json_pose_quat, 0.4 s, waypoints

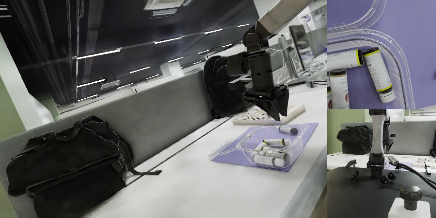R 324 44 116, 22 -6 -97, -19 -98 1, 33. Camera 70 577 300, 86 -51 -6, -49 -79 -38
{"arm": {"position": [0.324, 0.044, 0.116], "rotation": [0.018, 0.989, -0.093, 0.115], "gripper": 0.033}}

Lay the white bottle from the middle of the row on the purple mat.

{"arm": {"position": [0.314, 0.081, 0.124], "rotation": [0.012, 0.988, -0.051, 0.142]}}
